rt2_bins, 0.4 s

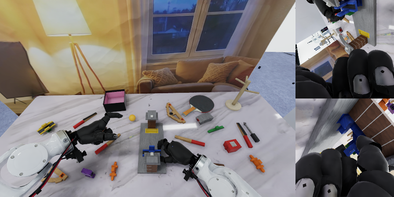R 399 -55 60, -6 87 -49, -100 -5 5, 26, tips -57 -111 191, -44 -147 200, -50 -116 104, -25 -109 113, -14 -106 107. L 419 117 189, -6 -97 -24, 95 2 -32, 95, tips -61 82 210, -48 201 215, -23 116 122, -2 109 119, 11 106 111. Camera 164 -9 619, 72 1 -69, 0 -100 -2

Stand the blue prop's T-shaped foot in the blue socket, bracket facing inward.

0 126 128 130 128 130 128 255 128 128 128 128 128 128 128 128 128 128 128 128 128 128 128 128 128 128 128 128 128 0 128 128 128 128 128 128 128 128 128 128 128 128 128 128 128
